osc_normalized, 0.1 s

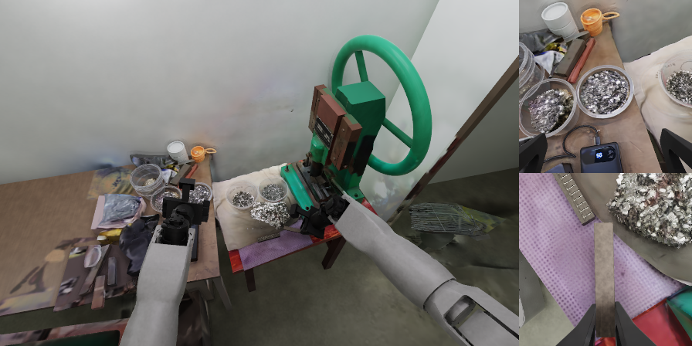R 588 -97 48, 10 41 -91, 96 -26 -2, 15. L 609 291 207, 80 10 -59, -1 -98 -18, 90. Base. Camera 158 60 914, 63 0 -78, 1 -100 0

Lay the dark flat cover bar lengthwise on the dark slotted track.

[-0.013, 0.037, 0.015, 0.006, -0.009, 0.157, 1.00, 0.000, 0.000, 0.000, 0.000, 0.000, 0.000, -0.99, 0.000, 0.000, 0.000]
